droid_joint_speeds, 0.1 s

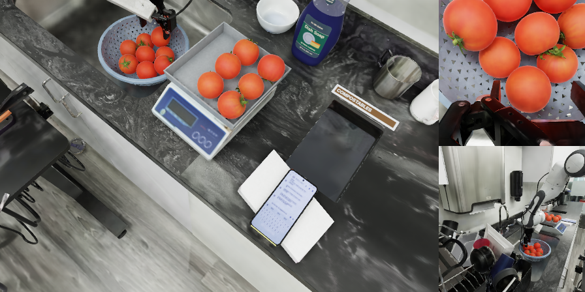R joints -11 48 -4 -107 7 154 -29, 585 -160 -50, -2 0 -100, -14 99 0, 79. Camera 135 -717 672, 35 22 -91, 63 -78 6

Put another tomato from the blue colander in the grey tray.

[-0.01, 0.09, 0.01, 0.07, 0.00, 0.01, -0.01, 0.11]
